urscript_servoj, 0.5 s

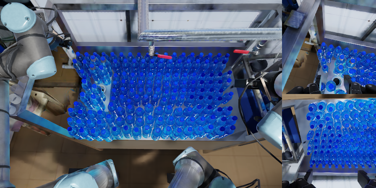R joints 44 -127 110 -95 -71 -41, 370 -379 518, 48 -3 -88, 3 100 -2, 88. L joints -70 -84 -98 -62 88 -174, 566 364 473, 42 11 -90, 24 -97 0, 47. Camera 82 2 1064, 41 1 -91, 1 -100 -1
servoj([0.7653, -2.2165, 1.9162, -1.6538, -1.2409, -0.7142]) # right
rq_move(0) # right
servoj([-1.2205, -1.4612, -1.7164, -1.0895, 1.5292, -3.0455]) # left
rq_move(117) # left

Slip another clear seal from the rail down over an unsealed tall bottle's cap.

servoj([-0.8205, -1.3805, -1.5986, -1.3882, 1.2672, -2.4436]) # left
rq_move(119) # left
